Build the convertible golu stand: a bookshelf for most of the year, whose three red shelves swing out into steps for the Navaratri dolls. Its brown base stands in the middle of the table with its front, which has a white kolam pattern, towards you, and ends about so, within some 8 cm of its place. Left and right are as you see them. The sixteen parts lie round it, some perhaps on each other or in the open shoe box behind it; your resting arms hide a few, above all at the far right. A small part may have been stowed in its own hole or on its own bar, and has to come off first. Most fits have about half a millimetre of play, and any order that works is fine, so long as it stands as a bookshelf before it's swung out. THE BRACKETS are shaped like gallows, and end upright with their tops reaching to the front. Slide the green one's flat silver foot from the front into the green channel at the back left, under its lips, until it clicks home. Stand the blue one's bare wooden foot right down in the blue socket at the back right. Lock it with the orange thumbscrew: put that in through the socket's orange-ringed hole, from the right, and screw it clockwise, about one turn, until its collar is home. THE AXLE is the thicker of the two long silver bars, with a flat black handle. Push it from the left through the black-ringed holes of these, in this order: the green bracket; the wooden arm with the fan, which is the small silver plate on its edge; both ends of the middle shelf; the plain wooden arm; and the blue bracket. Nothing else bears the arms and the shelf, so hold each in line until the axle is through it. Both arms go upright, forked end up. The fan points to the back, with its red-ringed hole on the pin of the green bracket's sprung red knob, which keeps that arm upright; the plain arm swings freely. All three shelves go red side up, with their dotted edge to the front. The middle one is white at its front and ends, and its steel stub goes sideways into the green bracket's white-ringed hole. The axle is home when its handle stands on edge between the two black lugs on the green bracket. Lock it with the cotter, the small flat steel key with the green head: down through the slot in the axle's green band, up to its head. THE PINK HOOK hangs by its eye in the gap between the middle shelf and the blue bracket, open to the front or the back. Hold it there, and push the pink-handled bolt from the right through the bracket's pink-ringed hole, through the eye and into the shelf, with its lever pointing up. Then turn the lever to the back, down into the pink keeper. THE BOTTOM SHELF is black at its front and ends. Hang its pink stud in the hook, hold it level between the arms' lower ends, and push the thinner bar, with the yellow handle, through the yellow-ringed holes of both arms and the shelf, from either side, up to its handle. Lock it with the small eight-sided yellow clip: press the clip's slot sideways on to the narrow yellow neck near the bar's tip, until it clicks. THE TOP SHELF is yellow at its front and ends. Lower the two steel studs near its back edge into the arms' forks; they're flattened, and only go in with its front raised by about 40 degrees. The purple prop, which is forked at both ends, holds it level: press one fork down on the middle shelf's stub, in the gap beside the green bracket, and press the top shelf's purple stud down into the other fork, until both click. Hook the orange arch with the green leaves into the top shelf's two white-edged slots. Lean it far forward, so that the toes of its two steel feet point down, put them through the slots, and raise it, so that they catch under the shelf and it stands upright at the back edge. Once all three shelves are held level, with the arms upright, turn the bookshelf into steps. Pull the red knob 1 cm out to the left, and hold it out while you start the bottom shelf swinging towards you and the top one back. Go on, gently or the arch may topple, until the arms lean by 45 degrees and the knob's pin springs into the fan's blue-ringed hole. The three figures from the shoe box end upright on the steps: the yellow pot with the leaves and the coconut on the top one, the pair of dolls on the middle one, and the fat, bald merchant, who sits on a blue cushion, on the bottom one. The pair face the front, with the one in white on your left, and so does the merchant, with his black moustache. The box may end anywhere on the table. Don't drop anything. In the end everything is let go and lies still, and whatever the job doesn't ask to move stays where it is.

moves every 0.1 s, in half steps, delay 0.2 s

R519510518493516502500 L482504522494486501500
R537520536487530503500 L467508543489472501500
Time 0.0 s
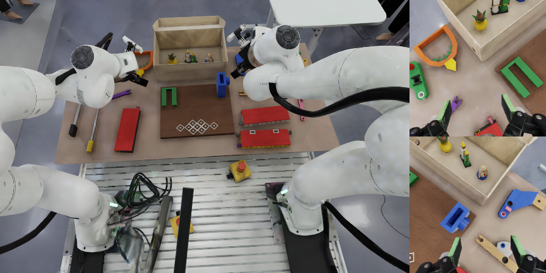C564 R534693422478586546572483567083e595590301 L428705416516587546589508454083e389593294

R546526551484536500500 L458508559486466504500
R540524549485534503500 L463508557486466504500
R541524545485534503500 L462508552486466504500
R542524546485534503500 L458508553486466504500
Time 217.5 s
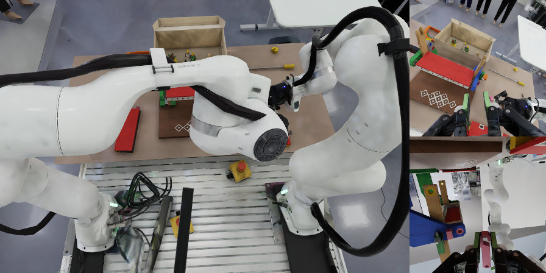C564 R536695379407497464536502407021e596597339 L517652363486558580585466540024e409596297

L536550517511502515500
L535546511508500509500
L539552504506500505500
L537552512
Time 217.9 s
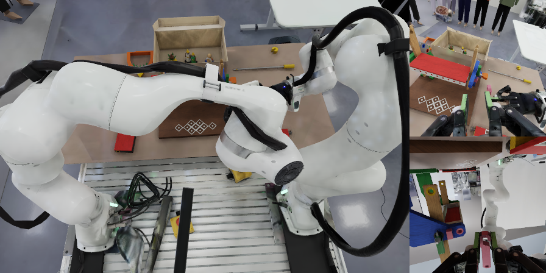C564 R536695379407497464536502407021e596597339 L525663363480549585590475535029e423604316

L524530509503500503500
L519522503
L517520501
L519528505
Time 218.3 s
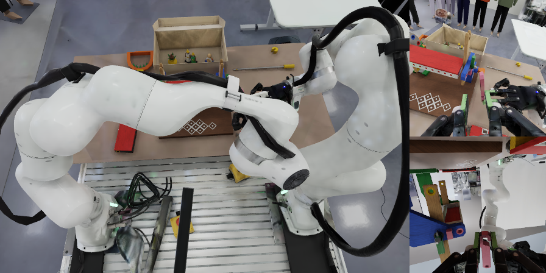C564 R536695379407497464536502407021e596597339 L531673364480546586591476534029e432610320

L515522507
L510512503
L509508502
L507510504
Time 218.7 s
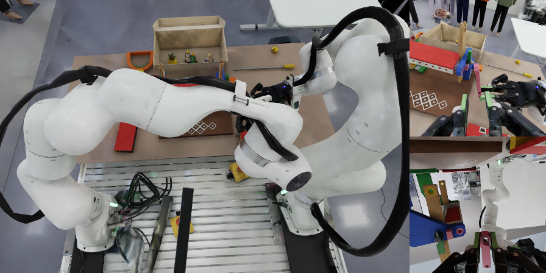C564 R536695379407497464536502407021e596597339 L535678365480546586591476534029e436614322

L507510504
L509508502
L509508502
L504504501
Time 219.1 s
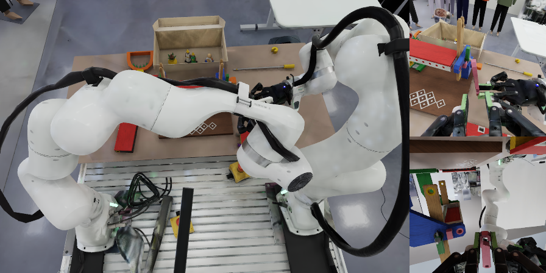C564 R536695379407497464536502407021e596597339 L536680365480546586591476534029e438615322

hold
L500496500
L499496502
hold
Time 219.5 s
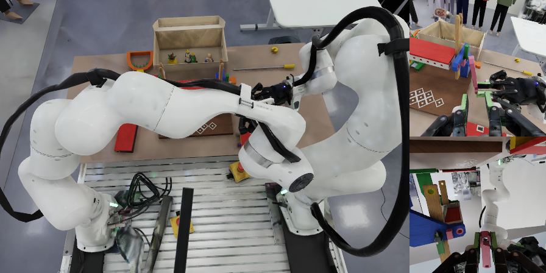C564 R536695379407497464536502407021e596597339 L537682366480546586591476534029e439616323

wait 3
L494510523498500499500
L488520539496500499500
L488522542
L491516529
L496510517
L496512520498500499500
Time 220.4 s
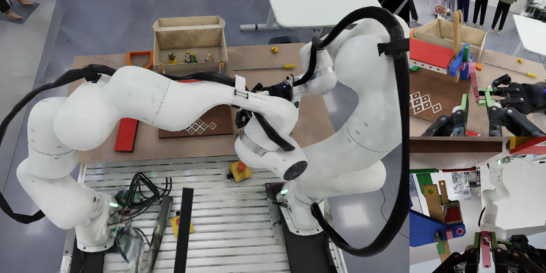C564 R536695379407497464536502407021e596597339 L535685373479548585591477535029e437616325

L495512522
L496508515
L498508509
L498506509
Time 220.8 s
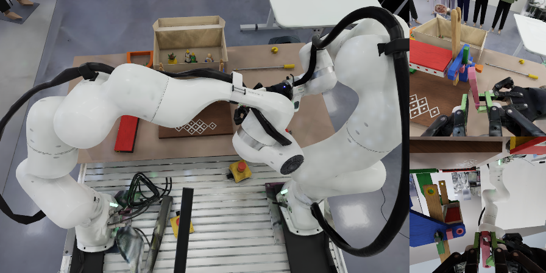C564 R536695379407497464536502407021e596597339 L534687377479549585590476536029e436616326

L498508514
L497508513
L499506510
L500504503500502500471
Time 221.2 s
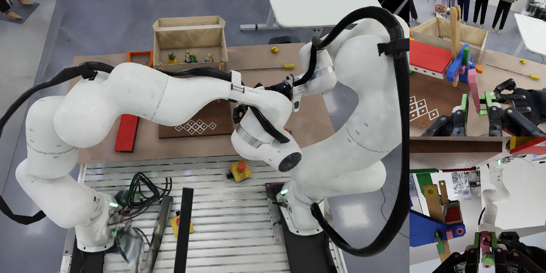C564 R536695379407497464536502407021e596597339 L533688379479549585590476536029e435616327

L502502501500502500471
L500502500500500500474
L499500502500500500483
L500500500500500500491
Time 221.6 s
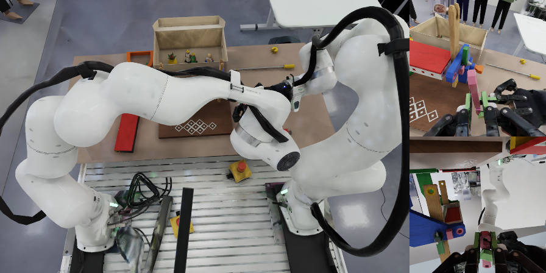C564 R536695379407497464536502407021e596597339 L533689379480549585591476535014e435616327

L500500500500500500491
L500500500500500500491
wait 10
R500500500500500500514
R500500500500500500512
R500502500500500500512
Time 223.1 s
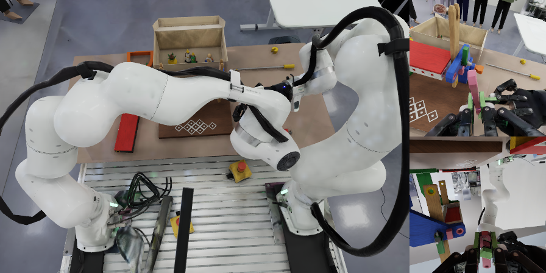C564 R536695379407497464536502407021e596597339 L533689380480549585591476535010e435616327

R500502500500500500505
R500502503
R500502503
hold
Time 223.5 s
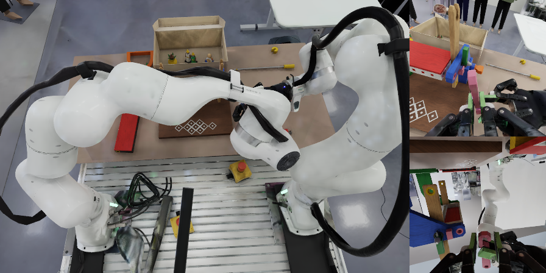C564 R536695379407497464536502407033e596597339 L533689380480548585591476535010e435616327

hold
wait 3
R528500510
R556502521
R550500518
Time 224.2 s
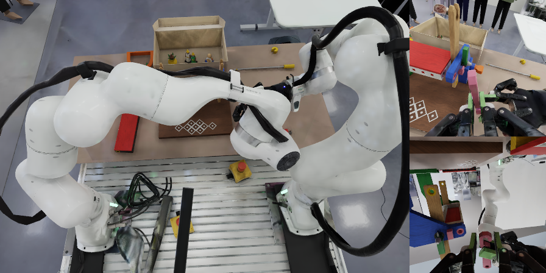C564 R536695379407498464536502407033e597597339 L533689380480549585591476535010e435616327

R541504516512494495500
R538510516526486488500
R548508524527486486500 L493510474499504502491
R540506518523488491500 L488522446499506504491
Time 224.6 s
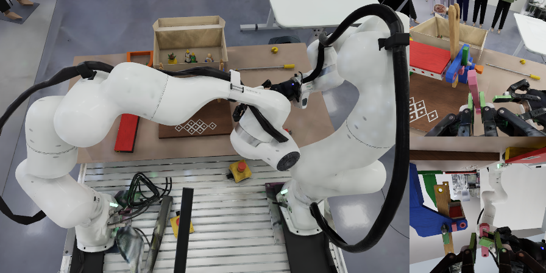C564 R546697383408502462538507408033e599598342 L533689380480549585591476535010e435616327

R525510508519490493500 L485526433499508504491
R524510512520490491500 L484524438499506504491
R528508513522490490500 L485524440499506504491
R528508513522490490500 L485524440501506506491
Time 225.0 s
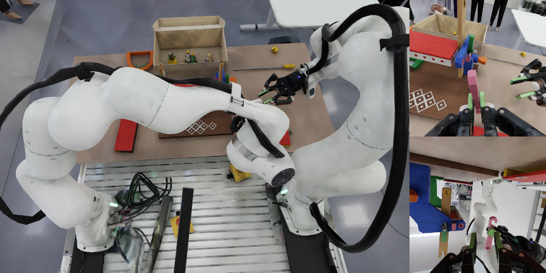C564 R553699387412516456547520414033e599598341 L531693369482549585593480531010e435614324

R527506512522490490500 L482530441501508506491
R527508512522488490500 L477534447499510507491
R527508512520490491500 L476536454498510506491
R528508513520490491500 L476534498498510506491
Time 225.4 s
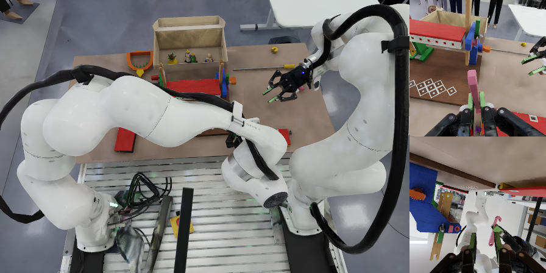C564 R559701390417530453555529422033e599597339 L528699356484549586595484526010e435612321

R529510512522490490500 L477534540498510509491
R527508512522490490500 L477534562496510507491
R524506512520490491500 L481528560498510506491
R527510512520490491500 L485516558501510506491
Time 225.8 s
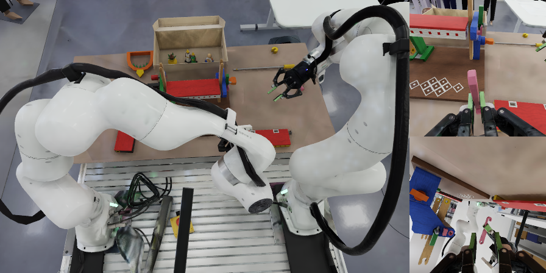C564 R565703393423543452563537432033e599596337 L522706358487549586598490520010e432611321

R528508513520490491500 L484518562499508504491
R527506512522490490500 L486524567497508503491
R527508512522490490500 L486520567499508504491
R527508512522490490500 L486518561501508506491
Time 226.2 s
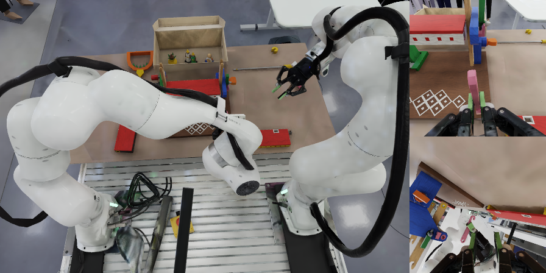C564 R570705396430555454570542443033e598595334 L518711370490550586599494515010e428609324

R527510512520490491500 L484518562499508504491
R527508512522490490500 L485520565499508504491
R525508511520490491500 L485518565499508504491
R531510513525488489500 L493512536500506503491
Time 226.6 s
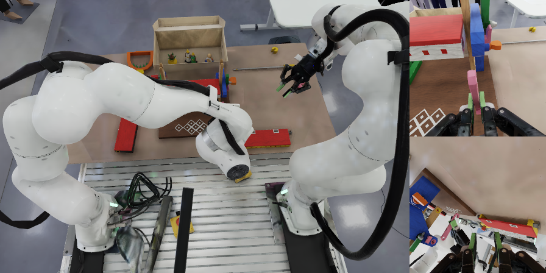C564 R576707400437566459577545456033e597594331 L515715383492550586600498510010e425609327

R537514518530486486500 L502504507
R541514519533486486500 L505498494
R538512516533486486500
R540514518533486486500
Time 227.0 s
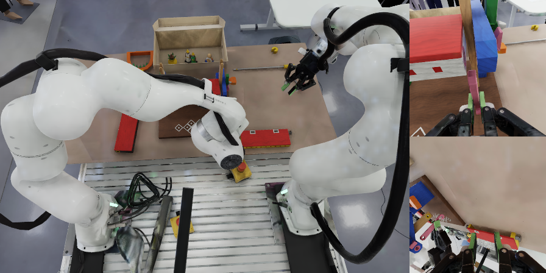C564 R583709404447578467585546473033e596592326 L513717389494550586600500506010e423609329

R541514519533486486500
R539514519532486487500
R540514518532486487500
R540514518533486486505
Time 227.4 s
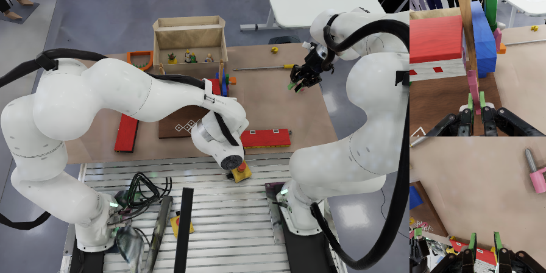C564 R592712409458589482591541493033e595591319 L513717390494550586600500507010e423609329

R540514518533486486505
R539512519533486486505
R540514521533486486500
R522508511519492493500
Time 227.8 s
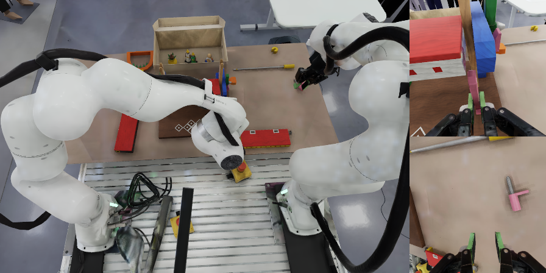C564 R600714413469595500594531512038e595590314 L513717390494550586600500507010e423609329

R518506507515494494500
R520504514519492493500
R525508513522492492500
R510506501511496496500
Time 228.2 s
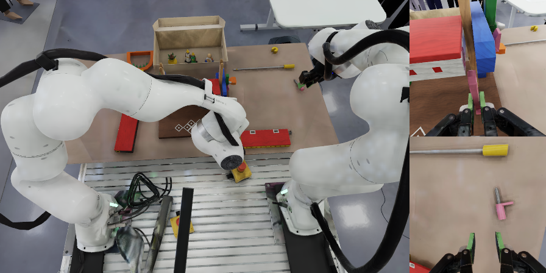C564 R606716417475596513595521523038e595590312 L513717390494550586600500506010e423609329

R509500505508496496500
R509500508511496496500
R513504506511496496500
R512504505511496496500
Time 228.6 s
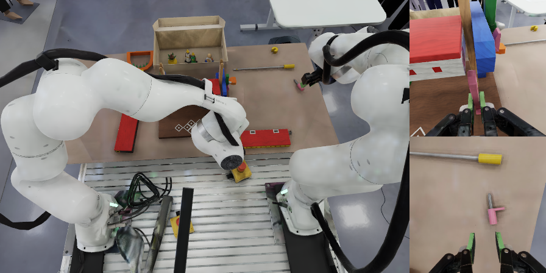C564 R609717419478595521594515529038e595590312 L514717390495550586600500506010e423609329

R512502507511496496500
R510504506511496496500
R507504501507498498500
hold
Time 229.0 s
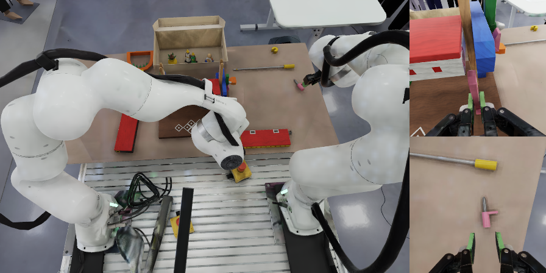C564 R612718420480594528594510534038e595590312 L514717390495550586600500506010e423609329

hold
hold
hold
R495520506500498500500
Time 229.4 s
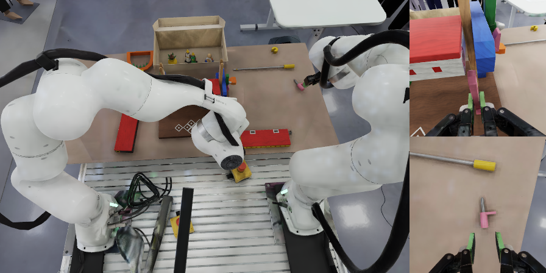C564 R612718420481594529594508534038e596590313 L514717390495550586600500506010e423609329

R491538514500496500500
R492542516
R496530515502498501500
R497518510
R496520507500498500500
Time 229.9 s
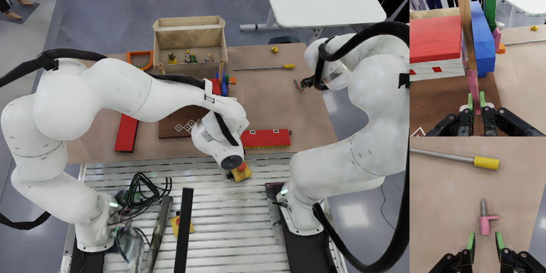C564 R611725422480594529593508536038e596591320 L514717390495550586600500506010e423609329

R497520510
R496510507
R499508504
R499510504
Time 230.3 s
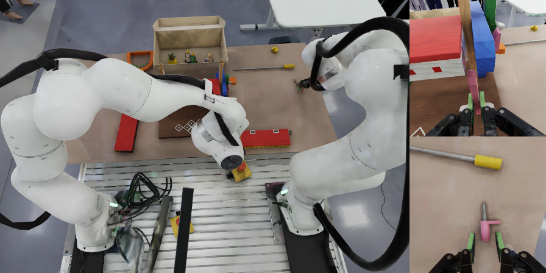C564 R610728424480594529592508537038e596592324 L514717390495550586600500506010e423609329

R498514506
R495514509
R498508506502498501462
R500504503502498501462
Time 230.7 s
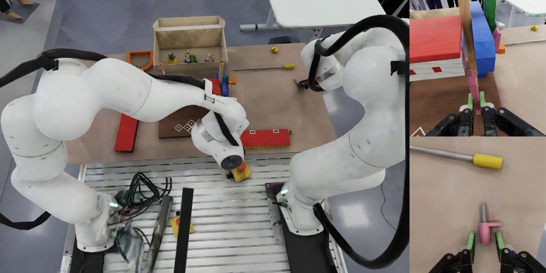C564 R610731424480594529592508537038e596592326 L514717390495550586600500506010e423609329

R502500501500500500465
R499500502500500500475
R499500502500500500484
R499500502500500500484
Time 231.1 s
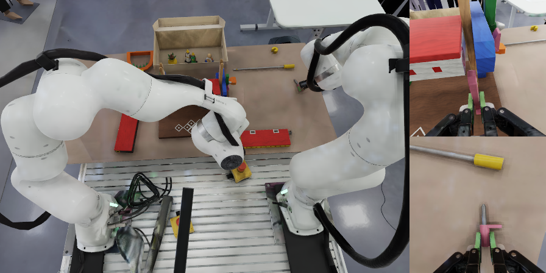C564 R609731425480593529592508538016e595593327 L514717390494550586600500506010e423609329

R500500500500500500484
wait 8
R491458495499496502490
R481416492499492502490
R458414478496482505490
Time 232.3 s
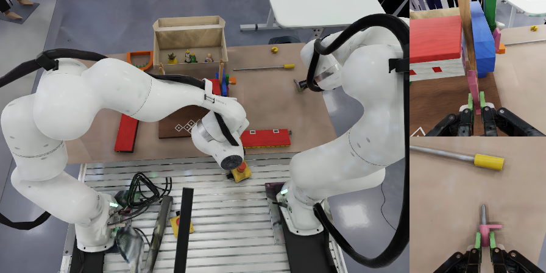C564 R609731425479594529592508538016e595592326 L514717390494550586600500506010e423609329

R447452464493474505490
R453488472493478502490
R451480480496478502490
R442470473496474505490
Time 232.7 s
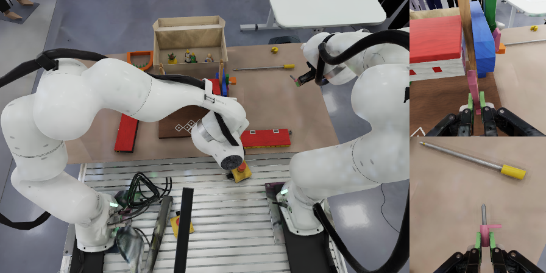C564 R601718421474594523586512550016e595590312 L514717390494550586600500506010e423609329

R448474472496478505490
R452476473496478505490
R446476471496474505490
R450476476496478505490
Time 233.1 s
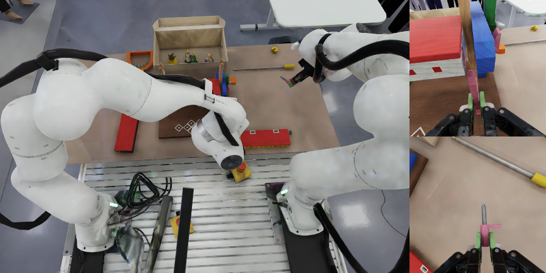C564 R590713416468594515576515564016e595590307 L514717390494550586600500506010e423609329

R451476475496478505490
R446476471493474505490
R450474476496476505490
R451474477497478503490
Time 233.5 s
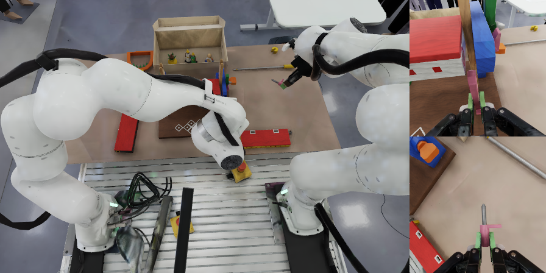C564 R580709411463593506563520575016e595590303 L514717390494550586600500506010e423609329

R449476471496474505490
R448476475496476505490
R451474477496478505490
R448476472495474503490
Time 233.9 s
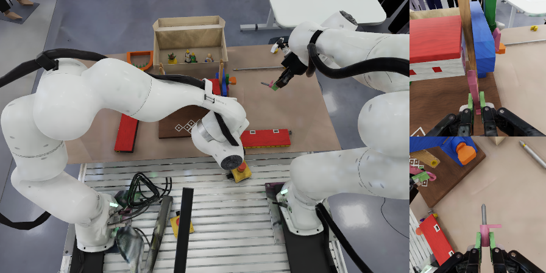C564 R568704406460592497547523585016e595590301 L514717390494550586600500506010e423609329

R449476473495478503490
R451474477496478505490
R451476472495474506490
R448474475496476505490
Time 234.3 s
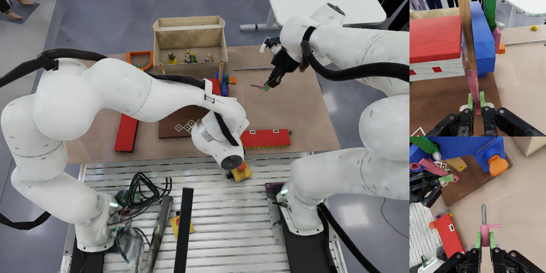C564 R558700401459591487532527591016e595590300 L514717390494550586600500506010e423609329

R448476478496478505490
R454480477496478505490
R453478479495478503490
R472486490497488503490
